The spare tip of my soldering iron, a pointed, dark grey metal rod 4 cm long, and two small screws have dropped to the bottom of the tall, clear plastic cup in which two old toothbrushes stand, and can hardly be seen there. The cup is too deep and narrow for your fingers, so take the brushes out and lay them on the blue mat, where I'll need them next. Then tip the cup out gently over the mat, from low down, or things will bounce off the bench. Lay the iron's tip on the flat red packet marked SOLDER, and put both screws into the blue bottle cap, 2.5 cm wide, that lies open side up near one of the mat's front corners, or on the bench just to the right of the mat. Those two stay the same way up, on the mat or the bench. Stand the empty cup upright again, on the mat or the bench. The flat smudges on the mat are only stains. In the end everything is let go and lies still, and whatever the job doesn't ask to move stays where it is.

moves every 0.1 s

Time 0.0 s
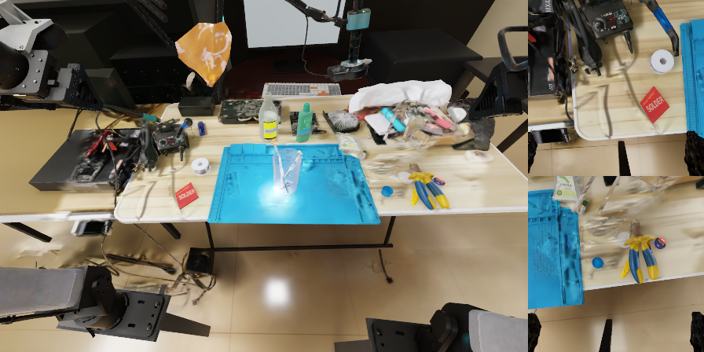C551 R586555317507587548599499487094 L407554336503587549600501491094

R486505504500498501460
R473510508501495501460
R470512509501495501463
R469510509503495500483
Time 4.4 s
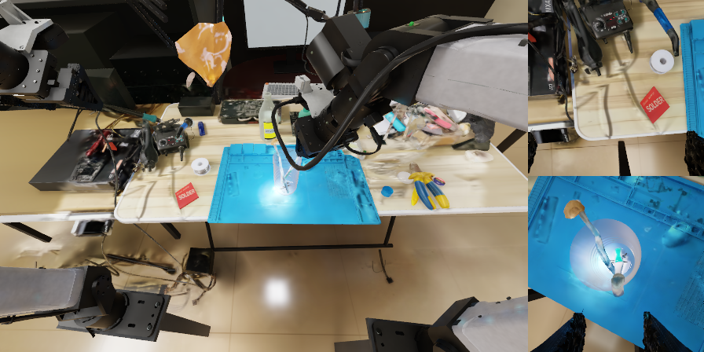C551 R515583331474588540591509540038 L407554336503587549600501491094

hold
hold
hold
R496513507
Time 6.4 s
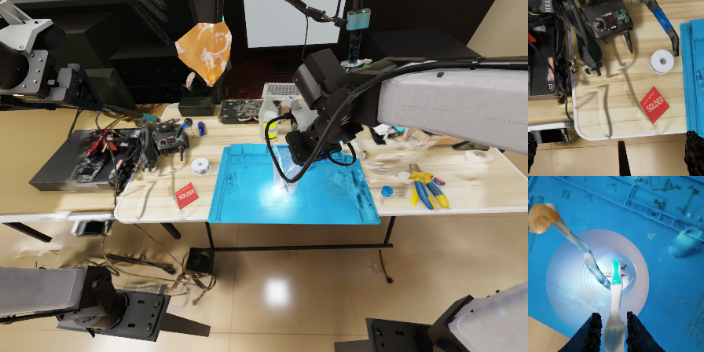C551 R512595336475589539592508539017 L407554336503587549600501491094

R500497501500500501492
R499497501500500501493
R499497500501500501495
R499497500501500501495
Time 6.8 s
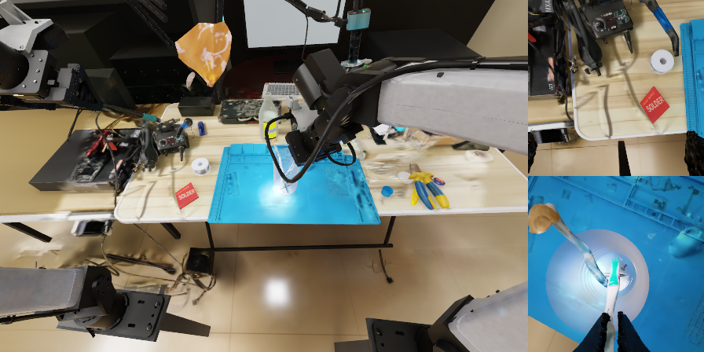C551 R512595336475589539592508539008 L407554336503587549600501491094

R500497501500500501495
R500497501501500501495
R499497500501499501495
R499497500500499501495
R501483495500501500506
R503469490499502499500
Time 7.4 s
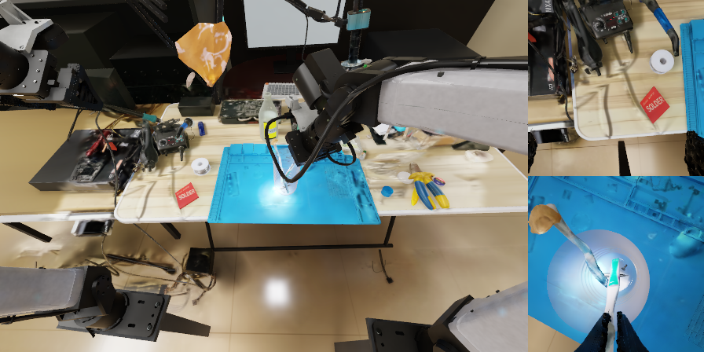C551 R512595336475588539592508539007 L407554336503587549600501491094

R505452487499503498500
R508443483500504497500
R510441478499504496500
R513442474498504494500
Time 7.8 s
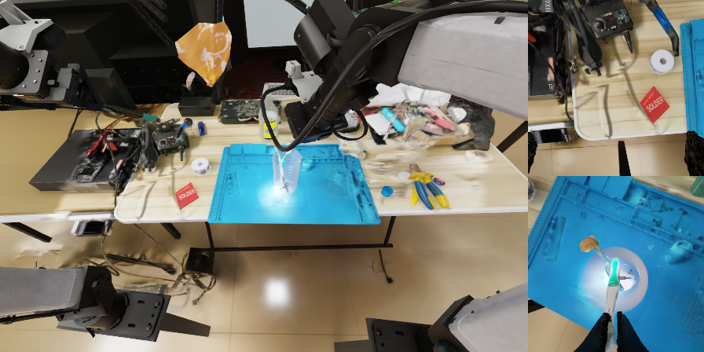C551 R510576336473587542592510538007 L407554336503587549600501491094

R514442475498505494500
R515445476498505493500
R510452482500505494500
R504461490500504495500
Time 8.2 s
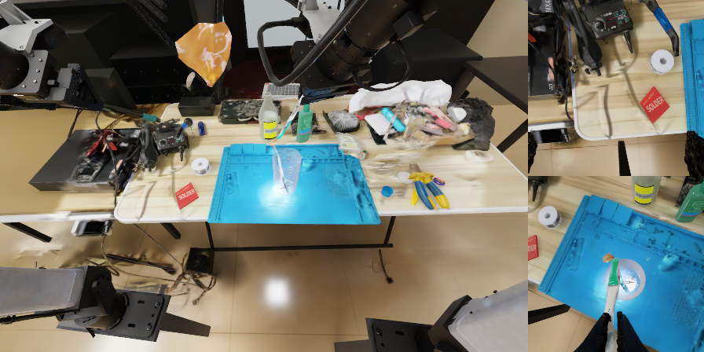C551 R510552332471582550592511537007 L407554336503587549600501491094

R504486494497503494500
R506505496495503493500
R509516494493503492500
R508515496495503493500
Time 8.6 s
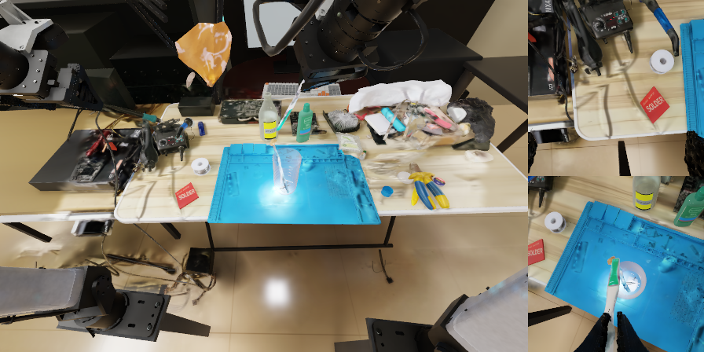C551 R510548331471582550593510536007 L407554336503587549600501491094

R506513498496502493500
R505511499497502494500
R504510499497502495500
R502506499498501497500
